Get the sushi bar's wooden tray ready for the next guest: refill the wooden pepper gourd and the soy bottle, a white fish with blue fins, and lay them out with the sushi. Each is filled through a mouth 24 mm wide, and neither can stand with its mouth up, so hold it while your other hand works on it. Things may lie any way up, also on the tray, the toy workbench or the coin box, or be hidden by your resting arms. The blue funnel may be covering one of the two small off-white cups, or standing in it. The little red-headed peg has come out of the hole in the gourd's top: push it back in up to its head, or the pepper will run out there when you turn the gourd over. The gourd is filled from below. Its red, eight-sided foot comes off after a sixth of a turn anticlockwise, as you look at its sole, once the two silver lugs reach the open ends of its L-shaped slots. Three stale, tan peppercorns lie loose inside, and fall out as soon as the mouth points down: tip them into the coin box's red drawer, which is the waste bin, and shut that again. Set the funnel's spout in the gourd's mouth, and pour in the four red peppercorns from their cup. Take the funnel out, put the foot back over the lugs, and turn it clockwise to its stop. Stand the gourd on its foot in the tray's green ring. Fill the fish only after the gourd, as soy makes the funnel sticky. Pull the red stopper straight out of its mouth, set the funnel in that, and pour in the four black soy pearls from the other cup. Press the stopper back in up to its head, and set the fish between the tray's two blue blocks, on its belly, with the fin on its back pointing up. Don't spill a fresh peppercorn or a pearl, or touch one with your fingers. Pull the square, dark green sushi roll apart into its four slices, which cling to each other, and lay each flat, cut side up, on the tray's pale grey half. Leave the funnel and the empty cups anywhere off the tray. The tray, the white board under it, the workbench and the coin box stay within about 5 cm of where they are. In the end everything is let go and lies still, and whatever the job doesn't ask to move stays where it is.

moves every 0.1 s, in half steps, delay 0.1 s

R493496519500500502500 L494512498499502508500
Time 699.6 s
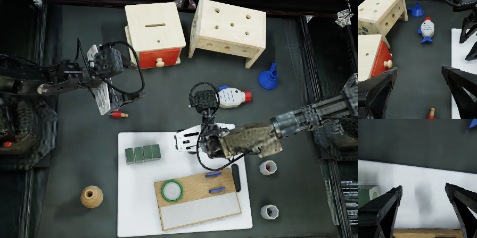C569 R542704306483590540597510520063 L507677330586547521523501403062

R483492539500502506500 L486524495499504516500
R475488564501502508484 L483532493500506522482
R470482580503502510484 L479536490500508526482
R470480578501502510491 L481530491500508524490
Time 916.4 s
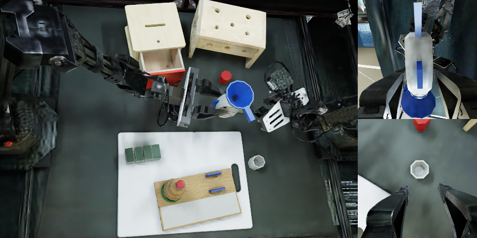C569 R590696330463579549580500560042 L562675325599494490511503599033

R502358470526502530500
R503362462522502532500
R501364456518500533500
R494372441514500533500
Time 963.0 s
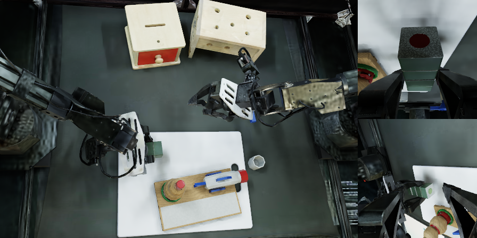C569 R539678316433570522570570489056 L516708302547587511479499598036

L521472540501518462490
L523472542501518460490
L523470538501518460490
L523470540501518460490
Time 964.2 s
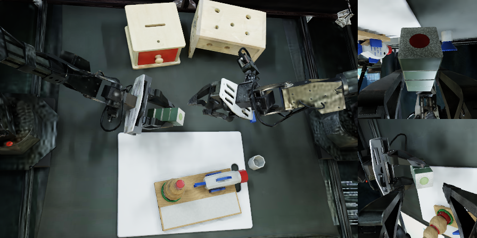C569 R539678316433571522570570489056 L530693321591542494508498600036

L509488517499506484490
L509488513501506486490
L509488511501504486490
L509486511501504486490
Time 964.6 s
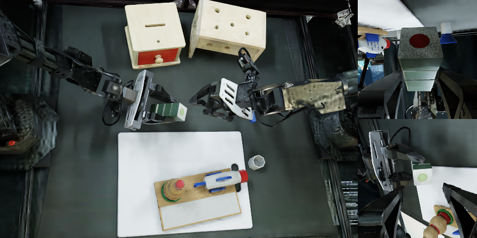C569 R539678316433571522570570489056 L532692323594534490511497599036

L509488513501504486490
L509488511501504488490
L506492506499502492490
L504494502
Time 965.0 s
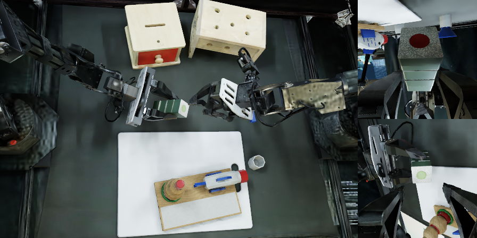C569 R539678316433571522570570489056 L533690325595527489513495599036

L504494500
L502494500
L502496502
L502494498
hold
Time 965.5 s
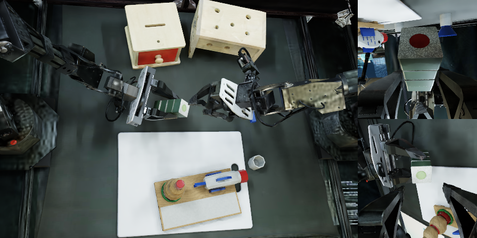C569 R539678316433571522570570489056 L533690325596526488514496599036

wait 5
R482518505500504498500
R463536507502506496500
R457536509
R461528509
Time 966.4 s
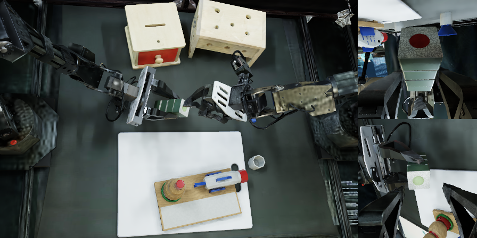C569 R536684317435572524572569488056 L533689325596526488514496599036

R469514508
R475508508
R482500505
R488492503
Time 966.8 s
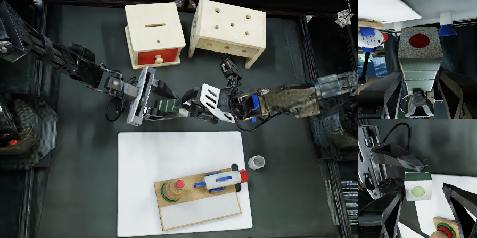C569 R532688318435572524572568489056 L533689325596526488514496599036

R492490501
R492490501
R492488501
R492488501
R496492502498500502470
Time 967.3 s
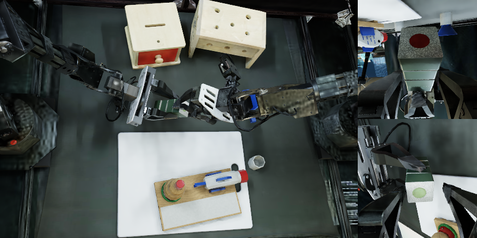C569 R531688318435572524572569488056 L533689325596526488514496599036

R496492502498502502470
R498494502500500500482
R502498500500500498490
R502500500500500500490
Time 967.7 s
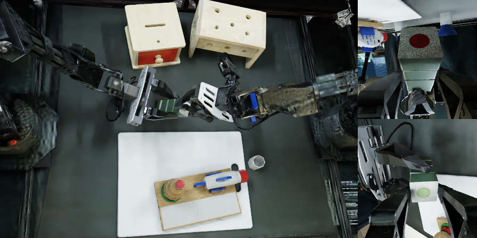C569 R531687318434572524571569488037 L533689325596526488514496599036

R502500502500500500490
R504496498
R508494499
R512486497
R518482495
R529470492
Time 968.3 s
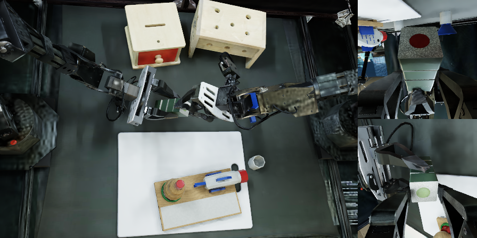C569 R531687318435572524571569488037 L534688326596525488513495599036

R537460491 L496508498
R539462487 L492514499
R539466483 L486526497499500510490
R535478461497498492490 L482534499501500512490
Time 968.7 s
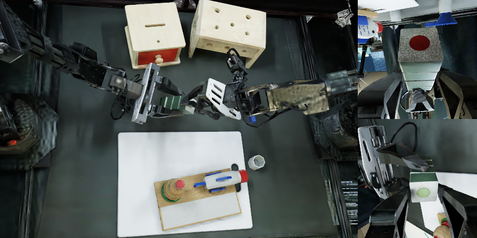C569 R534682318434571525570570488037 L536683326597520488513495599036

R532488442497498484490 L478540500499500514490
R522500419496492478490 L490522499500500506490
R515500409496490476490 L496510500
R515506405494490473490
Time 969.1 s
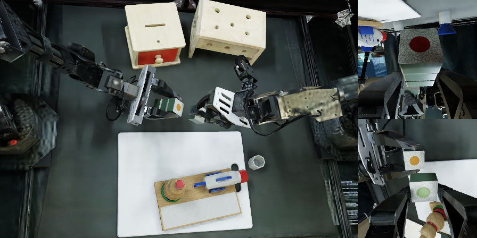C569 R539680309441578523577562487037 L533689326596526488513495599036

R509506432495492484490
R511504435495492484490
R514502427496492480490
R519504409496490474490
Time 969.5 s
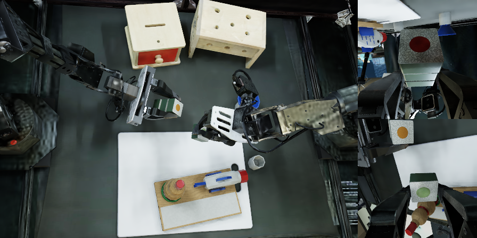C569 R542680298450585519585552488037 L533689326596526489513495599036

R515504433497492482490
R517506433497492484490
R520508427496492480490
R525510414496492476490
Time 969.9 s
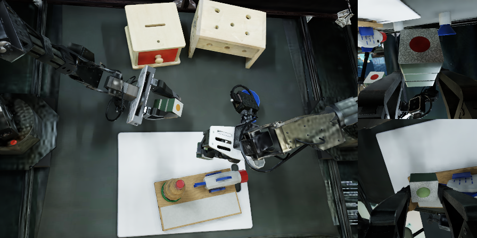C569 R545680287461591515591541490037 L533689326596526489513495599036

R519506435497492484490
R521516437495492482490
R521528433496492478490
R530536424496490474490
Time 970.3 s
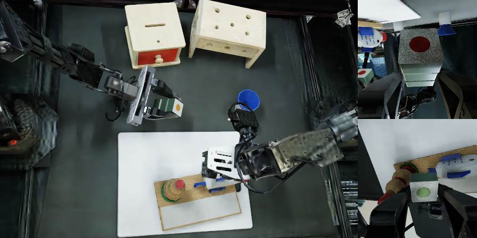C569 R548682276472595512595529491037 L533689326596526489513495599036

R530546422494488473490
R528554428494490475490
R525558440496492478490
R515538459497494484490
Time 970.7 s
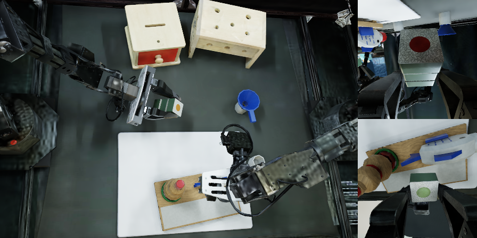C569 R552690265487599508599514495037 L533689326596526489513495599036

R513534467497494488490
R510534475497496490490
R512536475497496492490
R508528477496496494490
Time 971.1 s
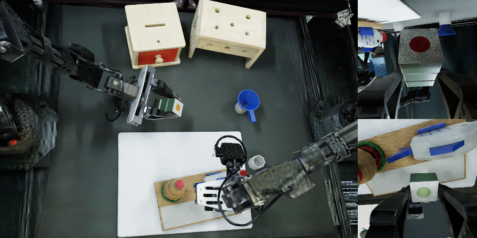C569 R554696262494600507600506497037 L533689326596526489513495599036

R508526477498496496490
R509520481498496496490
R505512482
R505510486
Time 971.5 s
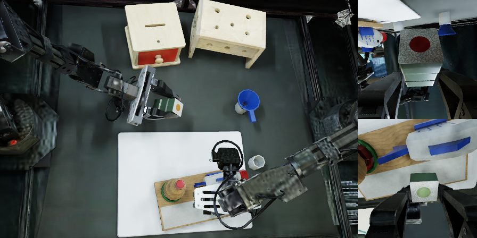C569 R555700260497600506600503498037 L533689326596526489513495599036

R503512488
R503514488
R507518490
R509514491
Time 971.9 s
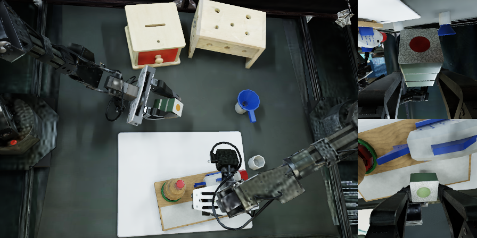C569 R554702259497600506600503498037 L533689326596526489513495599036

R511510491
R511508493
R511508493
R508506495
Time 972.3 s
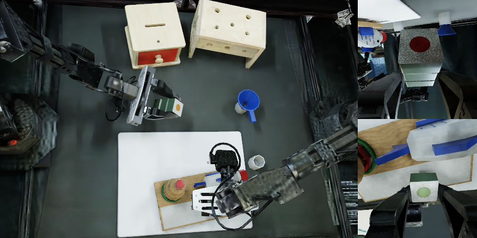C569 R555703259497600505600503498037 L533689326596526489513495599036

R504504496
R502502498
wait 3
R500512500498502500490 L504500498490498499490
R500526500496504500490 L508496501482494499490
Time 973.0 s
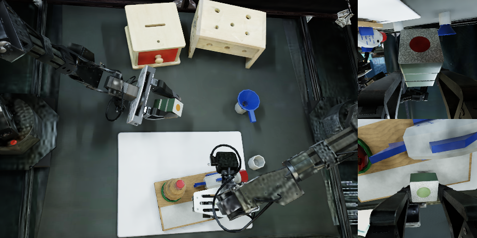C569 R555704258498600505600503499037 L533689326596526489513496599036

R498528502 L514494501470490496490
R498522504 L520488500462488493490
R496510506 L522486500459488491490
R498506506 L524486500457488491490
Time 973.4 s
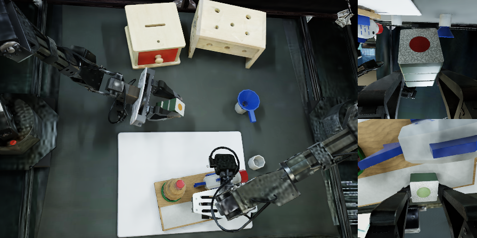C569 R556708257498600504600502498037 L535689326597522491506514599036

R498502506 L524484500457488491490
R498502506 L524484500455488491490
R495498508 L526484502455488489490
R498500506 L526484502457488489490
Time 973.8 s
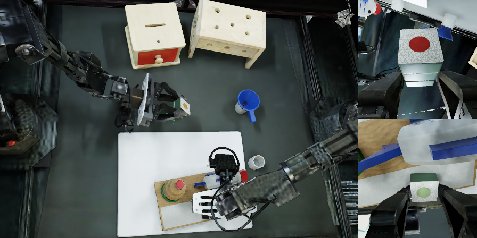C569 R556708258498600504600502498037 L538689326599516494499540592036

R498500504500502500514 L526484502457488489490
R498498502500502502510 L524484500457490487490
R498500504500502500506 L524482498455490487490
L524484500455492485490
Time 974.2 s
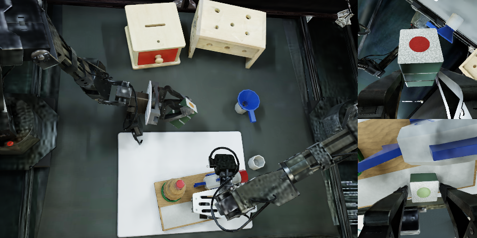C569 R556708258498600504600502498046 L541688326600509499495563578036

L526482500457492485490
L526484502457492485490
R498478500 L526480502457492483490
R498456498 L526480500455494481490
